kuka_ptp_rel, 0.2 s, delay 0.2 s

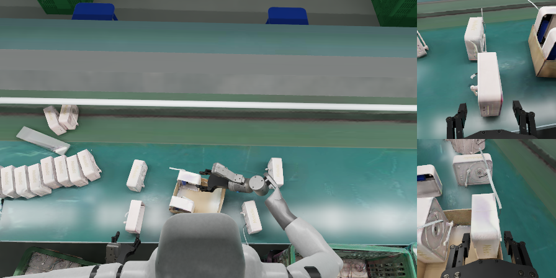R joints 13 35 -40 -94 18 12 41, 380 15 123, 23 87 -43, 97 -26 0, 52. L joints 45 81 57 -120 -19 -47 65, 157 295 103, 89 -9 -44, -10 -100 0, 71. Camera 22 1 1258, 44 -1 -90, 1 -100 2

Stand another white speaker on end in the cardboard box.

R: PTP_REL {A1 -15.33, A2 5.02, A3 6.67, A4 -7.23, A5 2.67, A6 -5.19, A7 -11.97}
R: GRIP(72.1)
L: GRIP(71.9)
